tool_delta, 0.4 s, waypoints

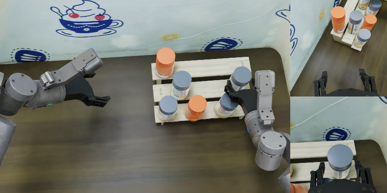R 275 1005 396, -7 50 87, 100 0 8, 66. L -119 906 347, 57 74 36, 53 0 -85, 72. Camera 1177, 0 94 33, 100 0 0

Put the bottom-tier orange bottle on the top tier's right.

R498478443506500497501 L500500500500500500501
